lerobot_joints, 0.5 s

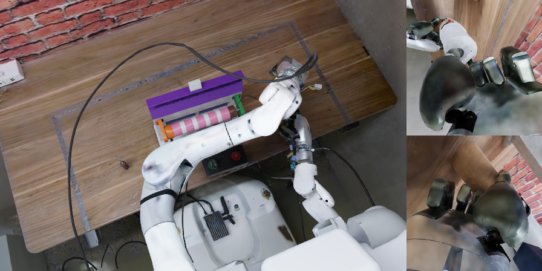R joints -95 -7 -3 -120 -20 -11 -33, 439 -270 84, 90 41 -15, -41 91 1, 71, tips 36 -121 244, 36 -207 245, 32 -140 150, 53 -143 142, 67 -149 120. L joints -16 1 79 -99 40 32 -63, 448 -271 282, -1 1 -100, 78 -63 -1, 9, tips -3 155 233, -4 176 232, 4 149 142, 22 153 132, 41 163 118. Camera 101 162 1357, 28 -12 -95, -39 -92 0
{"right_j1.pos": -95.3, "right_j2.pos": -6.9, "right_j3.pos": -3.5, "right_j4.pos": -119.6, "right_j5.pos": -20.3, "right_j6.pos": -11.1, "right_j7.pos": -33.0, "right_grip.pos": 74, "right_thumb_x.pos": 35.7, "right_thumb_y.pos": -121.3, "right_thumb_z.pos": 244.1, "right_index_x.pos": 36.2, "right_index_y.pos": -207.0, "right_index_z.pos": 244.8, "right_middle_x.pos": 31.6, "right_middle_y.pos": -140.1, "right_middle_z.pos": 149.8, "right_ring_x.pos": 53.2, "right_ring_y.pos": -143.4, "right_ring_z.pos": 142.4, "right_little_x.pos": 67.0, "right_little_y.pos": -149.0, "right_little_z.pos": 119.6, "left_j1.pos": -16.4, "left_j2.pos": 0.7, "left_j3.pos": 79.0, "left_j4.pos": -98.7, "left_j5.pos": 39.7, "left_j6.pos": 31.9, "left_j7.pos": -63.4, "left_grip.pos": 10, "left_thumb_x.pos": -2.8, "left_thumb_y.pos": 155.5, "left_thumb_z.pos": 233.0, "left_index_x.pos": -3.7, "left_index_y.pos": 175.8, "left_index_z.pos": 232.0, "left_middle_x.pos": 4.1, "left_middle_y.pos": 149.4, "left_middle_z.pos": 142.3, "left_ring_x.pos": 22.1, "left_ring_y.pos": 153.2, "left_ring_z.pos": 132.1, "left_little_x.pos": 40.7, "left_little_y.pos": 162.5, "left_little_z.pos": 118.3}

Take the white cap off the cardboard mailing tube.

{"right_j1.pos": -95.4, "right_j2.pos": -6.8, "right_j3.pos": -3.5, "right_j4.pos": -119.8, "right_j5.pos": -20.5, "right_j6.pos": -11.5, "right_j7.pos": -33.1, "right_grip.pos": 100, "right_thumb_x.pos": 31.6, "right_thumb_y.pos": -110.2, "right_thumb_z.pos": 243.8, "right_index_x.pos": 30.9, "right_index_y.pos": -222.4, "right_index_z.pos": 243.4, "right_middle_x.pos": 31.6, "right_middle_y.pos": -140.1, "right_middle_z.pos": 149.8, "right_ring_x.pos": 53.2, "right_ring_y.pos": -143.4, "right_ring_z.pos": 142.3, "right_little_x.pos": 67.0, "right_little_y.pos": -149.0, "right_little_z.pos": 119.6, "left_j1.pos": -24.6, "left_j2.pos": 0.2, "left_j3.pos": 77.2, "left_j4.pos": -98.6, "left_j5.pos": 32.9, "left_j6.pos": 33.2, "left_j7.pos": -65.1, "left_grip.pos": 0, "left_thumb_x.pos": -2.8, "left_thumb_y.pos": 155.3, "left_thumb_z.pos": 233.0, "left_index_x.pos": -3.6, "left_index_y.pos": 175.4, "left_index_z.pos": 231.9, "left_middle_x.pos": 4.1, "left_middle_y.pos": 149.4, "left_middle_z.pos": 142.3, "left_ring_x.pos": 22.1, "left_ring_y.pos": 153.1, "left_ring_z.pos": 132.1, "left_little_x.pos": 40.7, "left_little_y.pos": 162.5, "left_little_z.pos": 118.3}
